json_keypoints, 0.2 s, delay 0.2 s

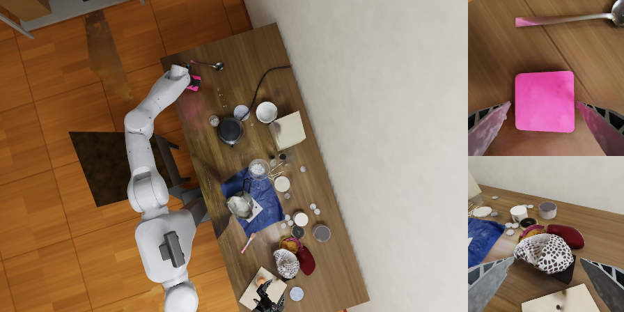R 346 -413 192, 75 28 -61, 35 -94 0, 82. L 245 715 33, 13 22 -97, 84 -55 -1, 83. Camera 324 181 1450, 2 5 -100, 95 -31 0
{"right": {"points": [256.8, -446.7, 264.2, 328.2, -365.3, 191.5, 364.3, -460.8, 191.6]}, "left": {"points": [228.8, 689.1, 148.7, 287.6, 686.8, 32.3, 201.9, 743.2, 33.0]}}

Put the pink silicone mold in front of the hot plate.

{"left": {"points": [232.6, 692.5, 132.9, 291.4, 690.3, 16.7, 206.7, 745.6, 16.8]}}
